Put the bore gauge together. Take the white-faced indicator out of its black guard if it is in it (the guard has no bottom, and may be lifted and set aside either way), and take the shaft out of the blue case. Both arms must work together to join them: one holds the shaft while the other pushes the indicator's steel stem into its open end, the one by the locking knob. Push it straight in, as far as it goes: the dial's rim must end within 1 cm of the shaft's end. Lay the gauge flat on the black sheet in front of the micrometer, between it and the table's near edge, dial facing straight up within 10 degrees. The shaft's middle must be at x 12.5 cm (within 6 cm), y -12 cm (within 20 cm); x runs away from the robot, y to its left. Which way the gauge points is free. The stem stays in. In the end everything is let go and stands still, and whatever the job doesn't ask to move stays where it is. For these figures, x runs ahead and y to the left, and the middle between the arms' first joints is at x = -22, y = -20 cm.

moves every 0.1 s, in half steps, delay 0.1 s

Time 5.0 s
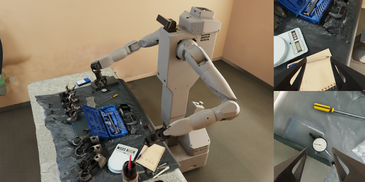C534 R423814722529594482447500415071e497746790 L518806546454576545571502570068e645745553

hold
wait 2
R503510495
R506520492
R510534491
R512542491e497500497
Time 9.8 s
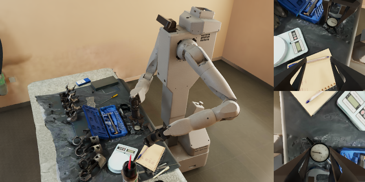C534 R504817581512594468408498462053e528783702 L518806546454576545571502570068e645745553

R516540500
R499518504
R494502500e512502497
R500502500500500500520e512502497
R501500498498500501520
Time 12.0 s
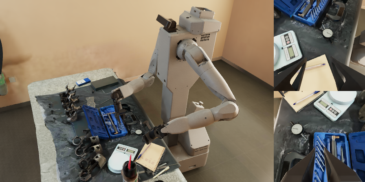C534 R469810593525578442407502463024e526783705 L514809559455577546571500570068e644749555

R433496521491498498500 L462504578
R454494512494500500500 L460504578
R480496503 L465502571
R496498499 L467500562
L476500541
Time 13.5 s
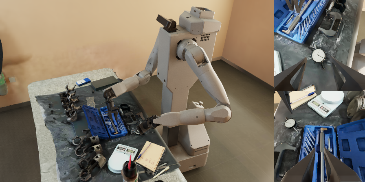C534 R459809597526574438408501461024e519781708 L505812581454576546571501570068e638759561

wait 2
R497510495 L495514503
R495520489 L490526509500498500500
R494532483500502500500 L487542512
R496536478 L485550514500496500500
R502530485 L489542507
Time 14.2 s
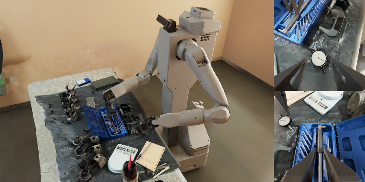C534 R457815595525575439407501463024e518780707 L503817583454577545570501571068e637761563

R504522493e495498503 L495528503
R503510497498500501476e494498508 L499514498502500499460
R501508502500498500476 L499504496500500500460
R501504504500500500485 L499500498500500500460
R501504504500500500485 L500500500500500500460
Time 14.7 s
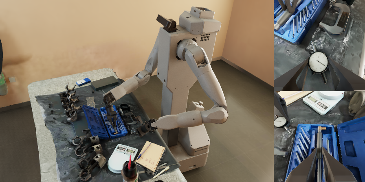C534 R458817592525574437407500463016e518780706 L502823584453576544569501572053e635764565

R501506504502500499485 L500500500500500500460
R501504504 L499500498500500500460
R501490502 L501482498
R499478504 L500466500
R505454505 L510450497500510500490
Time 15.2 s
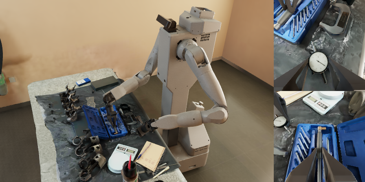C534 R458817593524575438407500463017e518780707 L503821584453577543569501572053e636762563

R517436502 L521444494501522502490
R557450512 L543464483500538500490
R590474522 L557486475498550501490
R621500535495500497490 L567498470498554499490
R633522544e582542578 L567502470498556499490
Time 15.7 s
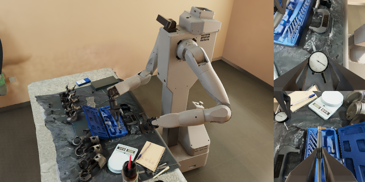C534 R467807597522575438407498464017e523783714 L512813582468576556587501548053e636753554

R630520547e582534578 L563496471498556501490
R624510546499502498490 L558494470498554501490
R614500541 L546496480498544501490
R622500539 L530494488498534501490
R611504531 L509494510500516500490
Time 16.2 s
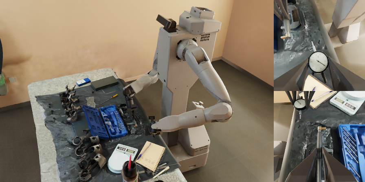C534 R500813610522575438406499465017e545791732 L528814577498577563600501502053e634744546

R595504523 L494496524
R565500512 L493498520
R540492502e544504503 L495498512
R514488496e527502493
R506486492
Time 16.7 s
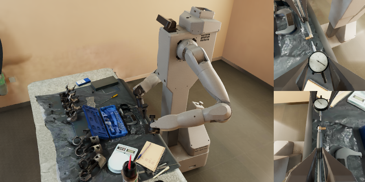C534 R515816615522576439406500466017e557793739 L528814580500577564600500500053e633745546

R506484490
R504484491
R502488493
R501492496
hold
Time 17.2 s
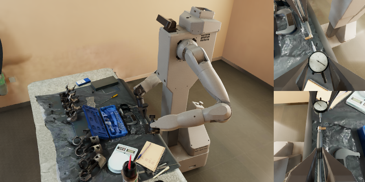C534 R516815614523575438406500465017e558793739 L528814580500577564600500500053e633745546

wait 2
R498490499 L496498509
R496484499 L493498520
R496488499 L494500518
R498494499e507500494 L497500511
Re509500496 L501502504
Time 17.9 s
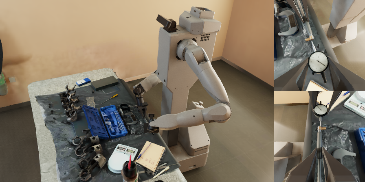C534 R515812613523575438406499465017e557793738 L526813582499577564600501500053e632746546

hold
R503504503
R503506503
R503506503
R501504502
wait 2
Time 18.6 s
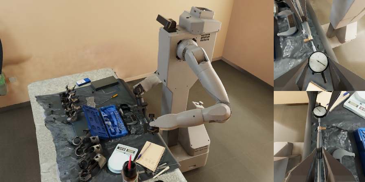C534 R515812613523574437406500465017e558793737 L526813582500577564600500500053e632746547

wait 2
R501504502
R501506502
R500504500
Re511500495
Re509500496
R501498498
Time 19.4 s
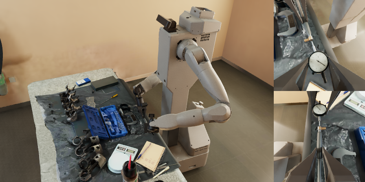C534 R514813614522575438406499466017e558793737 L526813582500577564600500500053e632746547

R505496497
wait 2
R504496499 L501500502
R506496500 L499500504
R504496501 L499500504
R502498501e512500497
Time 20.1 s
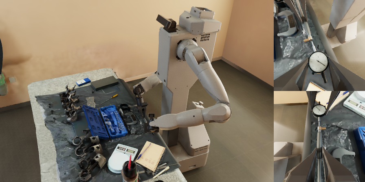C534 R514812613522575437406500466017e559793737 L526813583500577564600501500053e632746547

Re510500497
R504496499
hold
hold
hold
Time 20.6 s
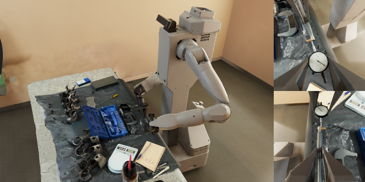C534 R516812613523575438406500465017e560793736 L526813583500577564600500500053e632746547

hold
R494500500 L501500498
R489500499 L501500496
R491500496 L503502495
R493500496e504500491 L501502498
R495498497e506500492
hold
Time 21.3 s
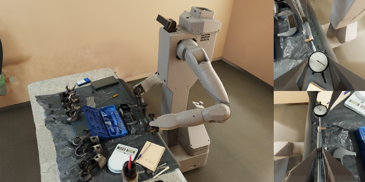C534 R514812613523575438406500466017e560793736 L526813583500577564600500500053e632746547

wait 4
R502502499 L499500504
R504504501 L498500509
R502504501 L494500516
L491498523
Re518500489 L490496523
Re522500488 L490496519
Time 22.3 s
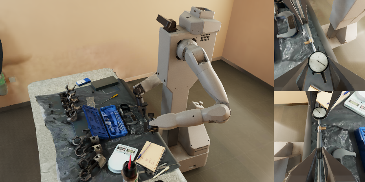C534 R514812613523575438406500465017e561793735 L526814585500577564600500500053e631747547

R503498497 L491498515
L492498510
L492498510
L494498510
L495498505
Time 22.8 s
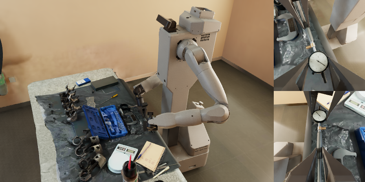C534 R515812613523575438406500466017e563793734 L525814588500577564600500500053e631749548

Re513500493 L497498503
Re513500493
L496498501
hold
hold
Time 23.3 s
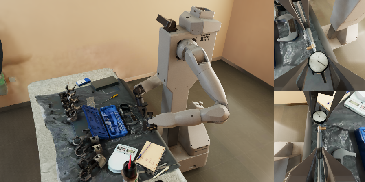C534 R515812613523575438406500465017e564793733 L524813589500577564600500500053e630750549

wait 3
L498500507
L493500514
L493498520
L491498521
R500512500e517500494 L495512512
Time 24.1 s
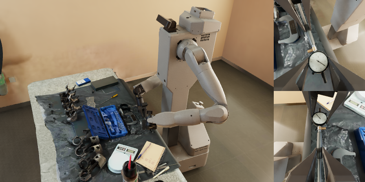C534 R514812613523575438406500465017e565793733 L523813592500577564600500500053e629751550

R500524500e519500493 L497524503
R503540497 L501538502
R504550501 L502548501
R504540499 L500540500
R504528499 L498528501
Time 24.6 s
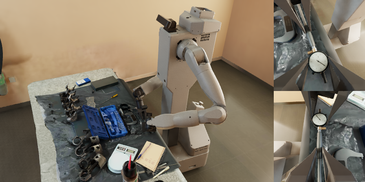C534 R515821614523575438406500465017e568793732 L523822592500577563600500500053e628754552

R502514499 L496512501
R501506498 L496504499
R502504499
R502504499
R502504499
R502506499
R502504499
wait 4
R502502499500502500514 L498502501501500502515
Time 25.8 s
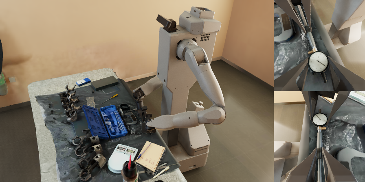C534 R514822614523575437406500465017e569793732 L523823593500577564600500500053e628756553

R502502499500502500514 L498500501501500502515
R500502500500500500512 L498500501500500500514
L506500500
R495500503 L506500500
R497500503
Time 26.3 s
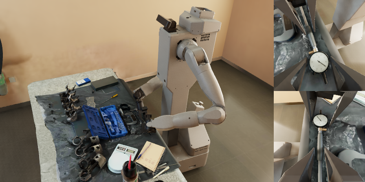C534 R515822613523574437406500466028e569793732 L522823593498577564600502500067e628756553

hold
R499488502 L501488498
R499478502 L501478498
R496458509 L504460493
R494444516 L506442482
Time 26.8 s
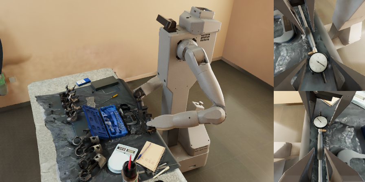C534 R515818613524574437406501466028e568793732 L522819593499577564600501500067e629754552

R488436524 L510436475
R482434527 L515438471
R483450523 L513454478
R488468516 L511472485
R494486508 L505488495
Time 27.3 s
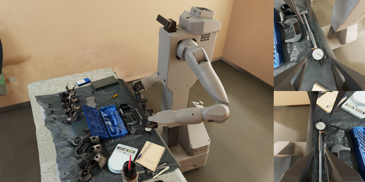C534 R513805618523574436406500466028e565793735 L523806586498577563600502500067e631746546

R497496503 L507496502
L505498503
L503500503
hold
hold
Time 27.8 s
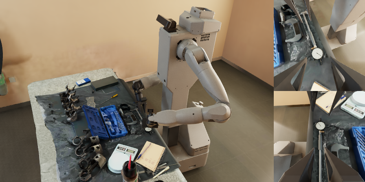C534 R513805618523574437406500466028e564793735 L524806586499577564600502500067e631745546

hold
hold
hold
hold
hold
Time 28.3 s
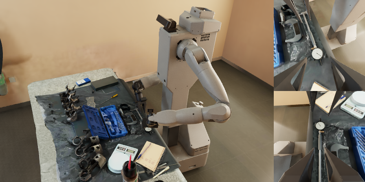C534 R513804618523574437406500466028e564793735 L524806587499577564600501500067e631745546

hold
hold
hold
hold
hold
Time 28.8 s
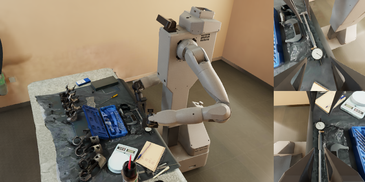C534 R513804619523574437406500466028e564793735 L524806587499577564600501500067e631745546

done
